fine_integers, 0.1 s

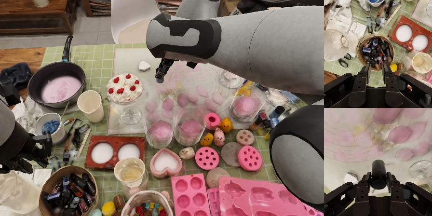R 732 -36 118, 12 33 -94, -93 37 1, 28. L 363 256 262, 0 0 -100, 36 -93 0, 24. Camera 186 0 721, 54 -4 -84, -7 -100 0
73241,-3628,11833,-15934,23444,2947,2833,36329,25615,26226,-30854,-5748,-40,2351

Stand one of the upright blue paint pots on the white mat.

74347,-611,10688,-15968,23484,2928,5,36325,25611,26216,-30854,-5751,-42,2360
